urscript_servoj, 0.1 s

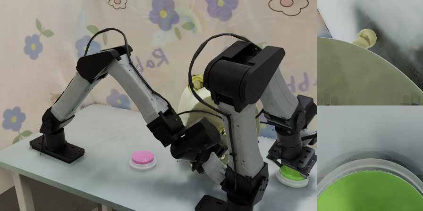R joints -17 70 26 -16 -1 -1, 256 -386 35, 47 -13 -87, -27 -96 0, 69. L joints -84 131 83 0 -52 65, 184 -197 52, 82 -34 -46, -31 42 -86, 44. Camera -587 -455 549, 78 49 -39, 53 -85 0
servoj([-0.2982, 1.2242, 0.4482, -0.2796, -0.0153, -0.0117]) # right
rq_move(75) # right
servoj([-1.4697, 2.2865, 1.4565, -0.0012, -0.9034, 1.1307]) # left
rq_move(140) # left

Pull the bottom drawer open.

servoj([-0.3230, 1.2695, 0.4982, -0.2746, -0.0014, 0.0004]) # right
rq_move(91) # right
servoj([-1.4703, 2.2909, 1.4613, -0.0084, -0.9079, 1.1269]) # left
rq_move(139) # left
